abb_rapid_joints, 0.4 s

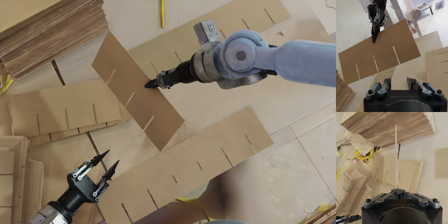R joints 27 27 -71 110 140 -26 24, 502 -97 252, 36 57 -73, 13 -81 -57, 2. L joints -5 -22 82 -108 -26 -24 -3, 399 59 184, 40 -86 -31, -86 -25 -44, 35. Camera 122 49 1292, 27 -14 -95, -47 -88 0
T_ROB_R: MoveAbsJ [26.8,26.8,-71.1,109.6,139.5,-26.1,23.8], vmax, fine, tool0;
T_ROB_R: g_MoveTo 1.5;
T_ROB_L: MoveAbsJ [-4.7,-22.0,82.4,-108.1,-26.4,-23.9,-2.8], vmax, fine, tool0;
T_ROB_L: g_MoveTo 34.7;

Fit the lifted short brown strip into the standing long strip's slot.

T_ROB_R: MoveAbsJ [32.0,29.8,-71.0,119.2,144.9,-18.8,44.7], vmax, fine, tool0;
T_ROB_R: g_MoveTo 0.0;
T_ROB_L: MoveAbsJ [1.4,-16.5,85.8,-113.2,-6.9,-19.3,-19.0], vmax, fine, tool0;
T_ROB_L: g_MoveTo 33.6;
